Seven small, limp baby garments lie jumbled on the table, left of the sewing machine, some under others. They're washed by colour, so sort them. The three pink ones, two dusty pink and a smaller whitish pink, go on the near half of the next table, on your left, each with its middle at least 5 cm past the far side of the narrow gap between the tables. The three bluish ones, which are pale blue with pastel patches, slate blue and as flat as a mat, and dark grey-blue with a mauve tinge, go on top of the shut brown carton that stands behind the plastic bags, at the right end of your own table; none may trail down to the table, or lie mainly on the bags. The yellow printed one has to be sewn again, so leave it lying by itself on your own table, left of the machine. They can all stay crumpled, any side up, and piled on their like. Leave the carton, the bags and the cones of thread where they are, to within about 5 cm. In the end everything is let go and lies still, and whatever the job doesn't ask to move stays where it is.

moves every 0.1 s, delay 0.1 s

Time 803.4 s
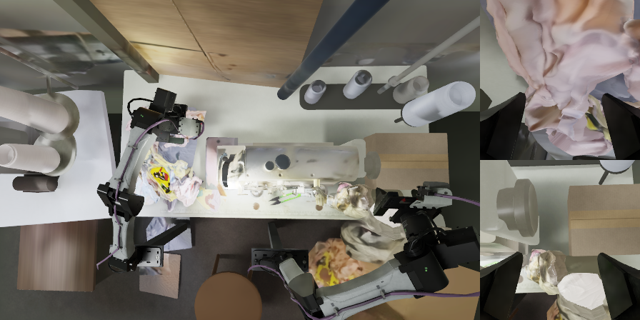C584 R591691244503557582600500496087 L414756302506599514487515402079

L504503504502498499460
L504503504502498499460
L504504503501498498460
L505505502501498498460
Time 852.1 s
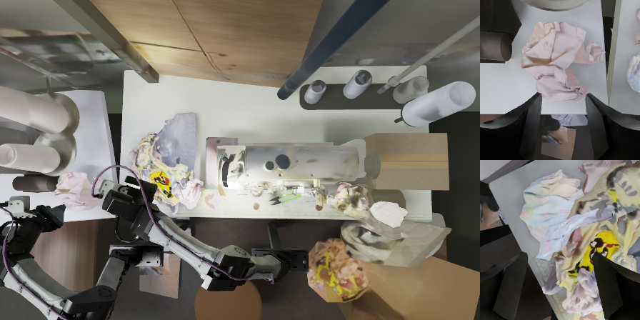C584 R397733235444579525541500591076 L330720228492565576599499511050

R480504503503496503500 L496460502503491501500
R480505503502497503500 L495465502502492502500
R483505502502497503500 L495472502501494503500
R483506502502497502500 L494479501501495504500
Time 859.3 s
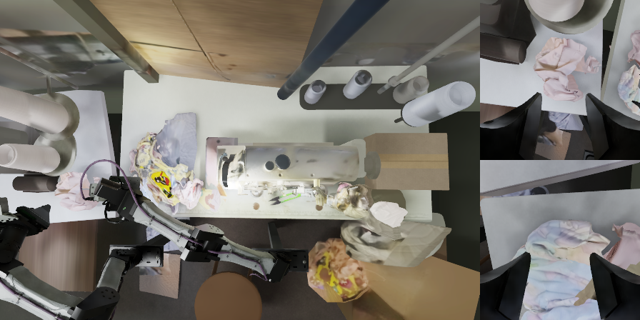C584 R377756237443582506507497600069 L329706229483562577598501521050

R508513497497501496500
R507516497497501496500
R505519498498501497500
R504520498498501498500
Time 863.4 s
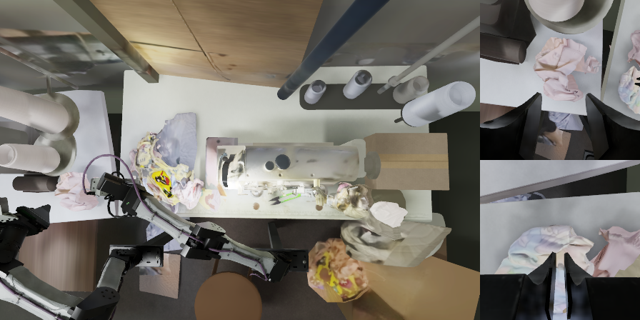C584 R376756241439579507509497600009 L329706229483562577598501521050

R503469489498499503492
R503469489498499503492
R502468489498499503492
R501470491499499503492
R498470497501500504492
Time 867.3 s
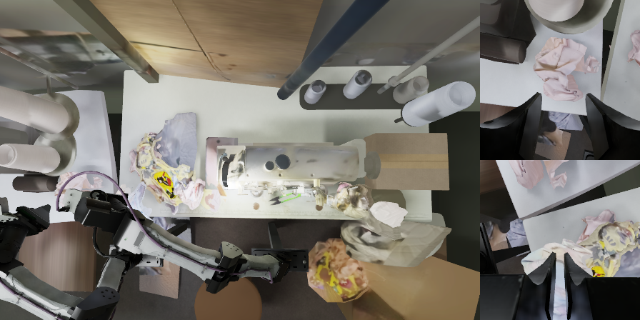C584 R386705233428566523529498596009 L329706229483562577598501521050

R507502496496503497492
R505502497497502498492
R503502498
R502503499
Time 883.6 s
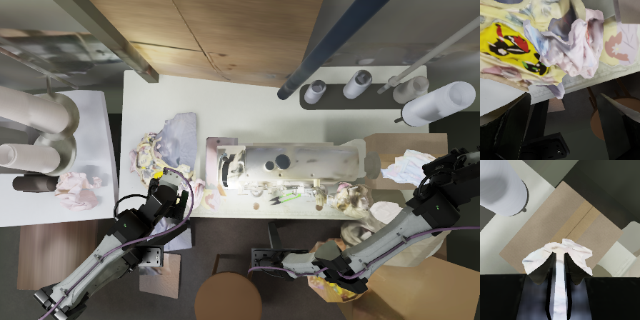C584 R626699264559563550564501423009 L427735233514591539594501465075

R535513500501510498493
R528510497501509499493
R528513497501509499493
R529513499501508498493
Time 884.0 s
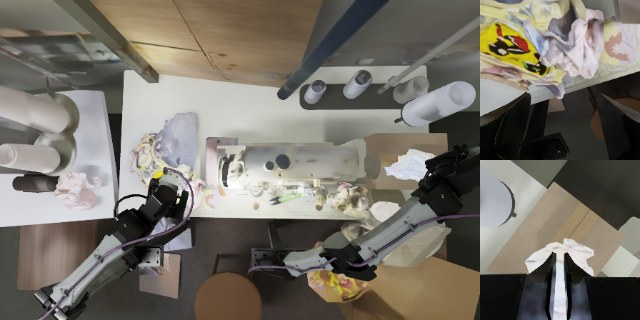C584 R633709266560566545560500420009 L427735233514591539594501465075

R531517501502508497493
R526512499502507497493
R525513498502507497493
R524510498502507497493
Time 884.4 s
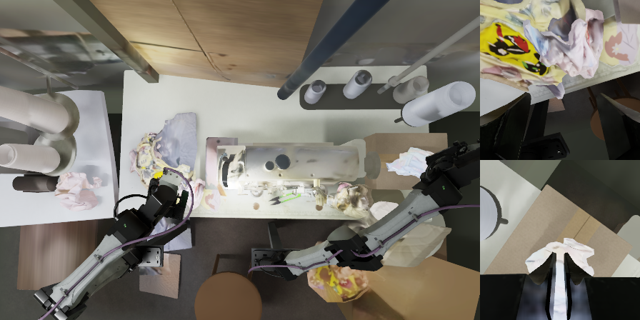C584 R639717269561567542557500418009 L427735233514591539594501465075

R523510498502506497493
R521511497501506498493
R519507497502506498493
R518503496502506498493
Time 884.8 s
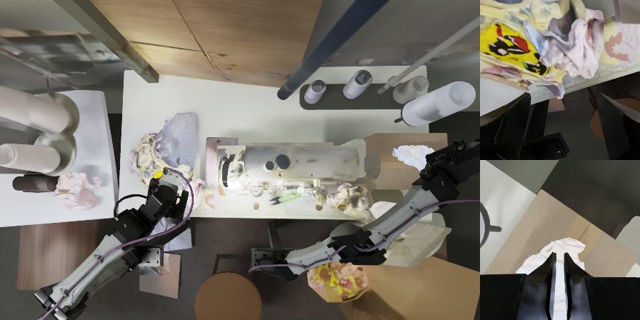C584 R642724270562567540555500416009 L427735233514591539594501465075

R516502495501505498493
R515502494501505498493
R513501493501505499493
R513503493501505499493
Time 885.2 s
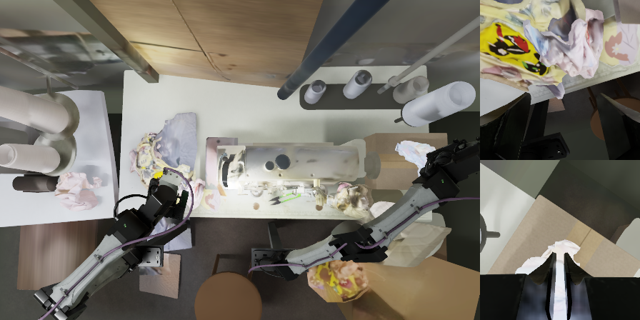C584 R644725271563566540554500416009 L427735233514591539594501465075

R514505494501505499493
R515508494500505499493
R515509495500505499493
R514509494500504500529
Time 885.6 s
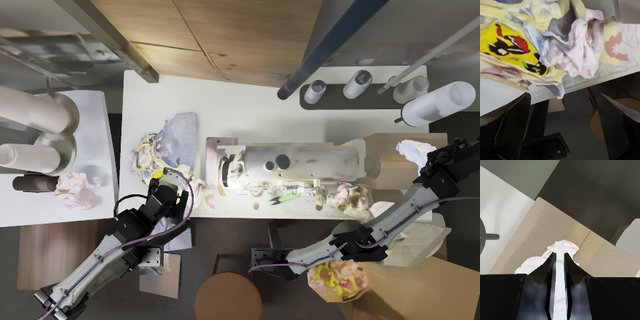C584 R645726272564566540553500415009 L427735233514591539594501465075

R512509493500504500529
R511508493500504500523
R508505491500504501500
R507504491500504501500
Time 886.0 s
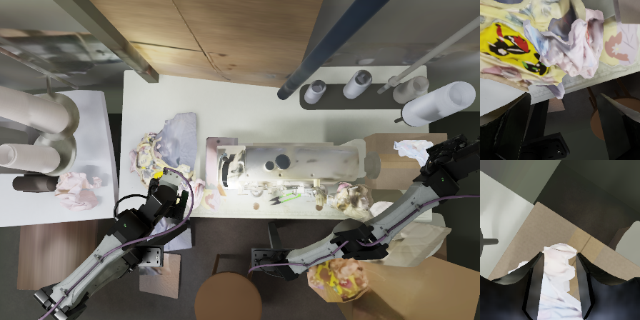C584 R647727273564565540553500415037 L427735233514591539594501465075

R507505491499504501500
R507504491499503501500
R505502492
R502501493
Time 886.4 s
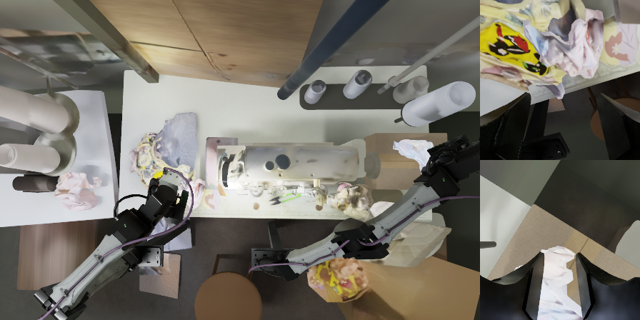C584 R648728272565565539551501414037 L427735233514591539594501465075

R499501496
R497501498
R497501500
R497501500
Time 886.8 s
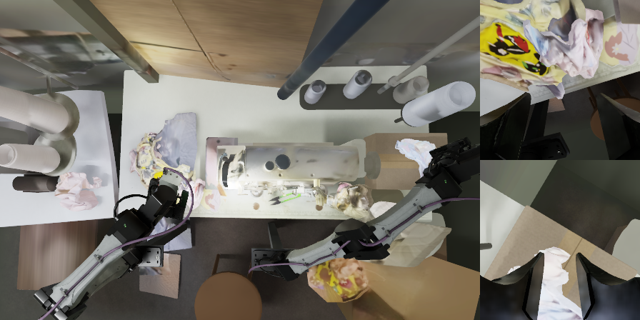C584 R649728270566565538550500413037 L427735233514591539594501465075

R497501501
R498501501
R498501501
R498501501
R498501501
R498501501
R498501501
R498501501
R498501501
R498501501
hold
R499487499502500497500 L504505501499504501500
R500472498503500494500 L507509502498509501500
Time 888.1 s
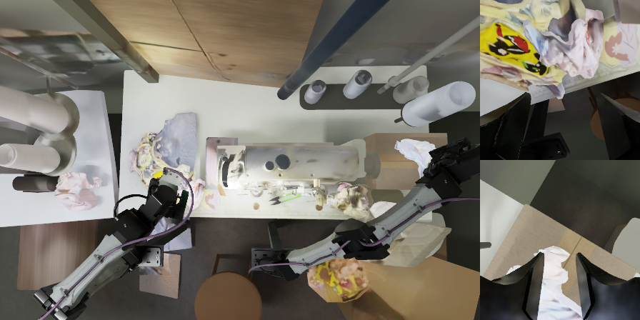C584 R649728270565566537550500413037 L427735233514591539594501465075

R499457497505500491500 L511513504497514502506
R499442497506499489500 L515514506497517501506
R500431497507499487500 L517512508498518500500
R493424495507496487500 L519512508499518499500
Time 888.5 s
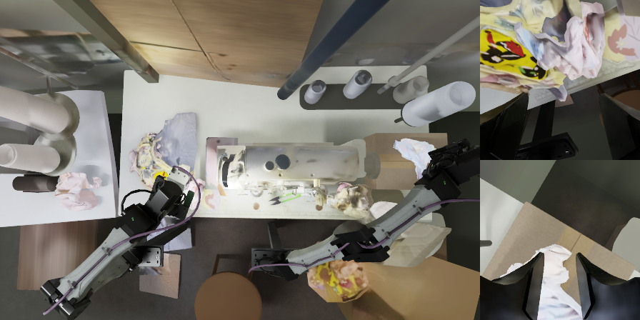C584 R648726269566565538550500413037 L429740233513594533589503455081

R484419492507493488500 L519512509499519498500
R485427493506493489500 L516507507500514498500
R484432492506492490500 L515507507500514498500
R477442491505489493500 L515509507500513498500
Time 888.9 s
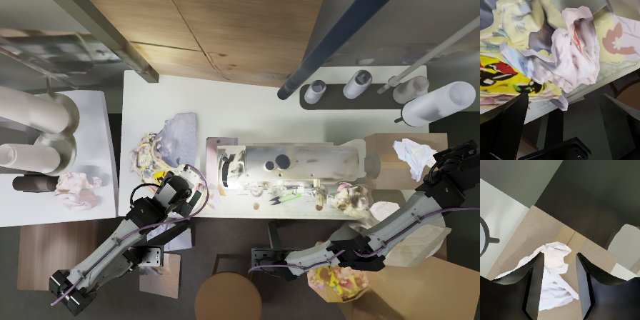C584 R645713267569560541552499415037 L432744235516595527581503442081

R469449488503487497500 L516514507499513498500
R465448487502485498500 L515517506499512499500
R462442487503484497500 L513514505499509498500
R458443486502483498500 L511511504500507497500
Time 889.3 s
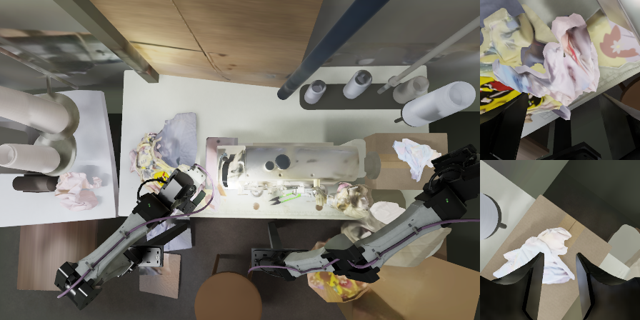C584 R638706263564561546559498419037 L434748236517596523575503434081

R457447486502483499500 L510510504501505497500
R457450487502483499500 L508511503501504498500
R460452488502484499500 L506513501500503499500
R464451489503485498500 L504514499
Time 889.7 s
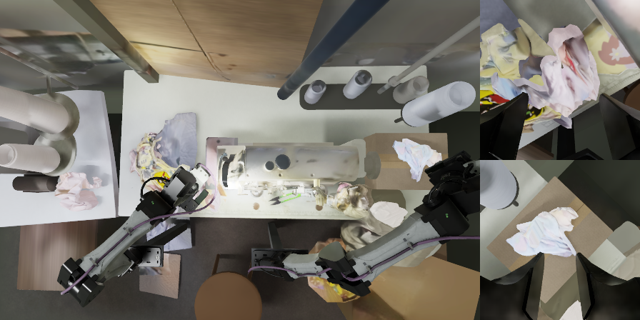C584 R628698258555566551569499427037 L436750238519595524573502432081

R468450490505487497500 L503514498
R474454492505490496500 L503514498
R477456493506491495500 L503515498
R479457495506491494500 L503516498
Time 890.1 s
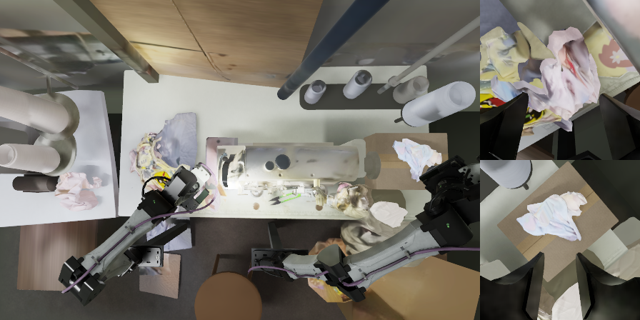C584 R621694255548569554575500434037 L437751238519595524573502431081

R480457495506492494500 L503517498
R482456495506493494500 L503517497
R483456495507493493500 L503518497
R484459496507493494500 L503518497
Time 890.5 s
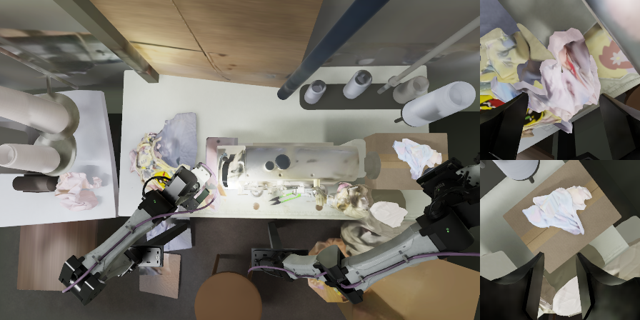C584 R618691254545570556577501437037 L437752238520595524573502431081

R484464496506493495500 L503519498
R485464496506494495500 L503519498
R488466498506494494500 L503519497498502500460
R491469499506495494500 L502518497498502500460
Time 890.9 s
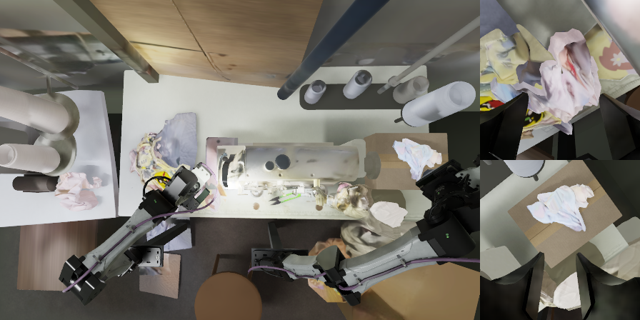C584 R615689253543570557579501439037 L436752239519595525572504431073

R492471499506496494500 L504518494497502499460
R494470500507496494500 L501518492495501500460
R494470500507496494500 L500518492496501500460
R494470500507496494500 L499516492496501500460
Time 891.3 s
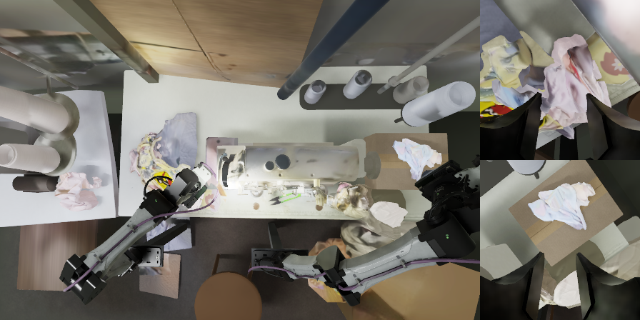C584 R614688253542570557580501440037 L438753240520594526572504431049

R495473500506497494500 L499516492496501501460
R495479500505498495500 L499515492496501501490
R496485500503499496500 L499515492496501501490
R500493501 L499515492496501501490
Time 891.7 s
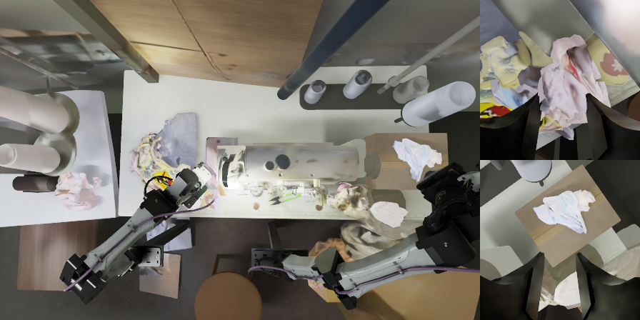C584 R613682252543566562581501442037 L438753240521594526572503431048

R503501502 L498515492496501501490
R505505503 L498515492496501501490
R505505503 L498515493496501501490
R504506502 L498515493496501501490
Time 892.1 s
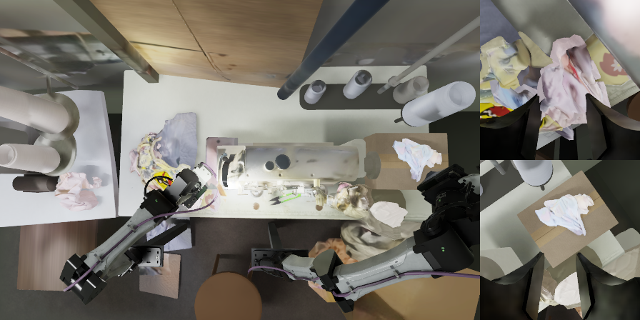C584 R612680252545564563581500442037 L438753240521594526572503430047

R503507502 L498515493496500501460
R502507501 L497515494496500502461
R502506501 L495512495497500502469
R501504501 L495511495497500502469
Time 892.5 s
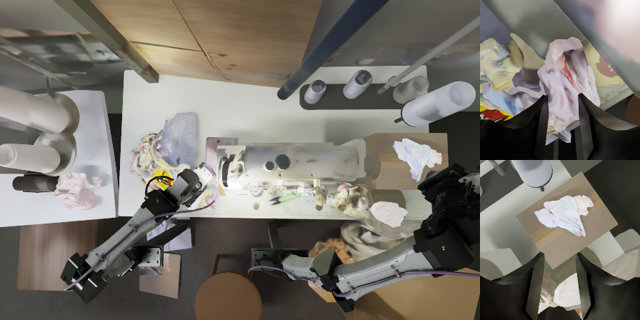C584 R613680252545563563581500442037 L439754239522594524571502430032

R501504501 L495511495497500502469
R501504501 L495510495497500502490
R502504500 L495510495497500502490
R502503500 L495509495497499502490
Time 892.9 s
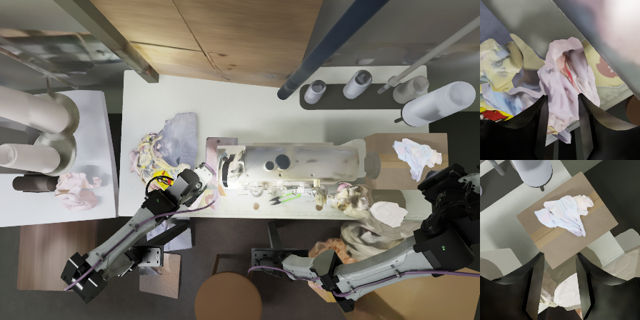C584 R613680252545564563581500442037 L439754239522594525571502430032

R502503500 L495509495497499502490
R501503501 L495509495497500502490
R502503500 L495509495497500502490
R502503500 L495509495497500502490
R501502499 L495509495497500502490
L495509495497500502490
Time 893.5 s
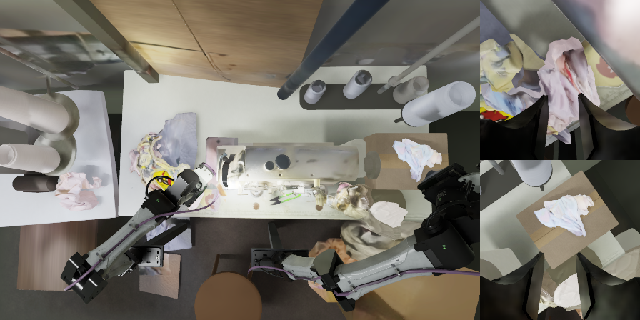C584 R613681253544564563581500442037 L439754239522594525571502430032

L495509495497500502490
L494509495497499502490
L495503495497499502490
L495496495
L496490496498500502490
L496484497
L497478498
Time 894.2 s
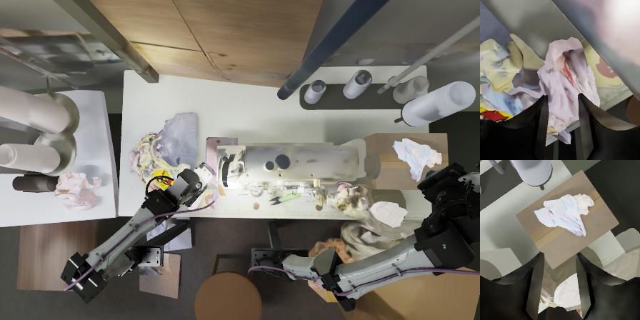C584 R613681253544564563581501442037 L439754239522594525571502430032

R500498500 L498474498499500500490
R500497500 L498477498
R500497500 L498480498
R499497500 L499482499
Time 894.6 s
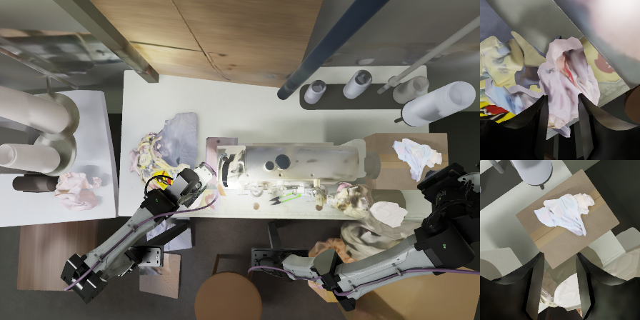C584 R613682253544565563581501442037 L439752239521595523571501430032

R500497500 L499482500
R500497500 L500482501
R500497500 L500482501
R500498500 L501484501
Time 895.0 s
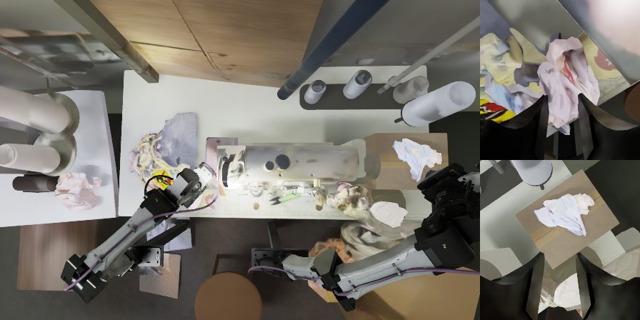C584 R613681253544564563581501442037 L438751238520595522571501430032

L500487501
L500490500
L501493501
L501497501
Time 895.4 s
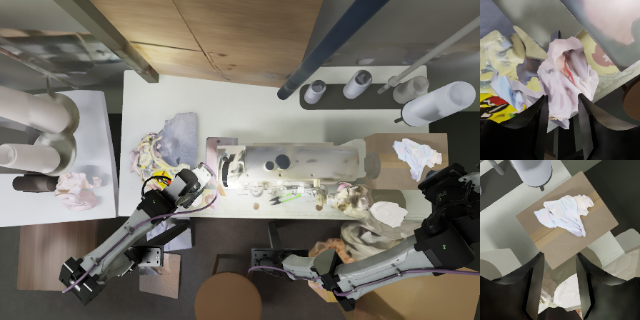C584 R613681253544564563581500442037 L438748238521595523571501430032

hold
hold
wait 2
L495485499502496498490
L489469497504493497490
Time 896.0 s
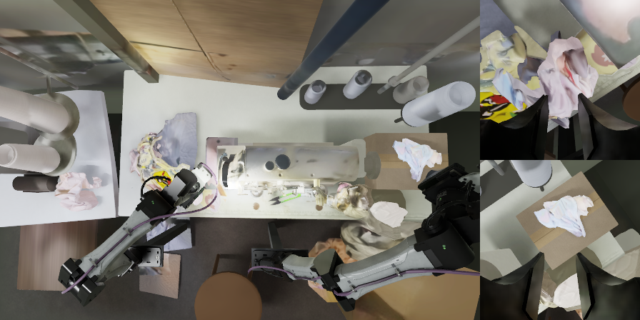C584 R613681253545564563581500442037 L439747238522595523571501430032

L479449496507488494490
L471437496509484493490
L461448497509482495490
L456466497507481498490
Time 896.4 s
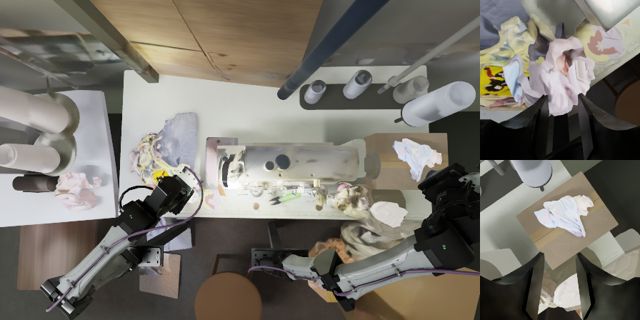C584 R613681253545564563581500442037 L434731236529590533576499435032

L452482498505482501490
L461497499502485503490
L459505498501486504490
L455508499502486503490
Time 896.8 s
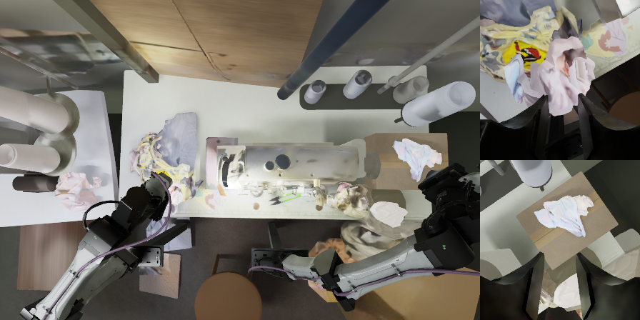C584 R613681253545564563581500442037 L423720235529585544585499447031

L448508500503484503490
L458505500503487503490
L461504500504489503490
L459506501504489503490
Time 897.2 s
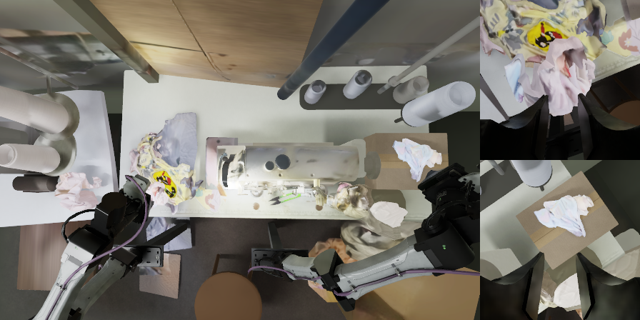C584 R613681253544564563581500442037 L411718234523583551592499460031

L451507500504488502490
L462506500503491502490
L464505500503493502490
L464507499502494501490
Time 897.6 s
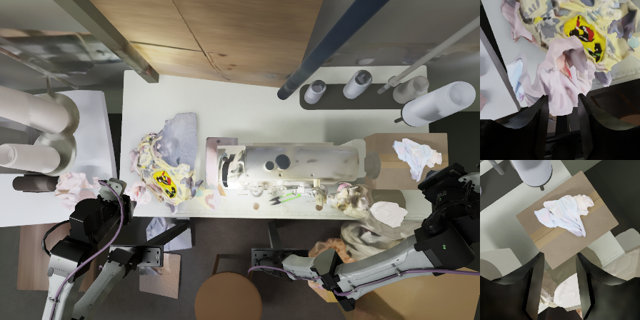C584 R613681253544564563581500442037 L397717233515579559596502474031

L457507499502491500490
L468506499501494500490
L471506498501497500490
L468508498500497499490
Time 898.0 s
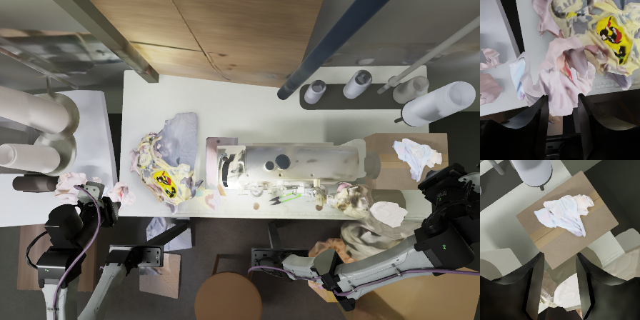C584 R613681253544564563581500442037 L384716232507577564599502486031

L459507498500495499490
L470507498
L473507499499501499490
L470506499499501499490
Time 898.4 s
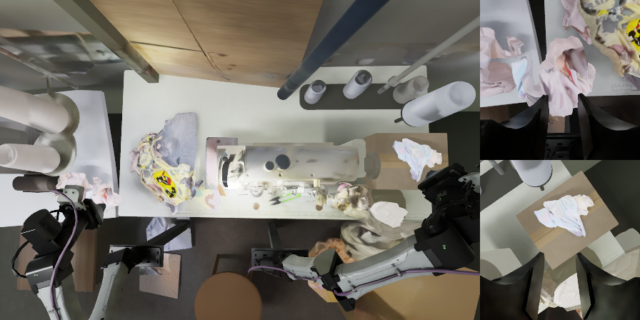C584 R613681253544564563581500442037 L371716230501576565600502496031

L461505499499498499490
L470503501
L470501503500502500490
L467500502500502500490
